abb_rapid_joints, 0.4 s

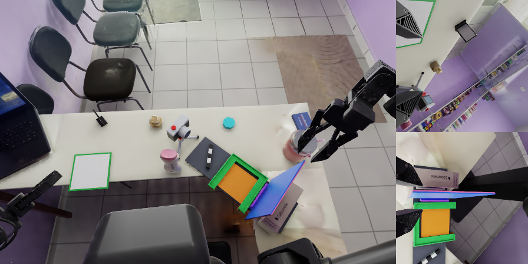R joints 21 -123 2 -81 -61 -63 96, 311 -385 305, -35 37 -86, 65 76 6, 35. L joints 64 54 38 -107 96 14 -45, 335 393 134, 77 -61 -15, -29 -56 78, 80. Camera 81 -72 919, 45 -2 -89, -4 -100 0
T_ROB_R: MoveAbsJ [21.4,-123.3,2.0,-81.3,-60.7,-63.5,95.7], vmax, fine, tool0;
T_ROB_R: g_MoveTo 35.4;
T_ROB_L: MoveAbsJ [63.9,54.4,37.8,-106.8,96.3,13.9,-45.1], vmax, fine, tool0;
T_ROB_L: g_MoveTo 79.8;

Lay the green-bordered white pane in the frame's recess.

T_ROB_R: g_MoveTo 36.0;
T_ROB_L: MoveAbsJ [63.7,52.7,36.3,-107.0,97.2,13.7,-45.1], vmax, fine, tool0;
T_ROB_L: g_MoveTo 80.5;
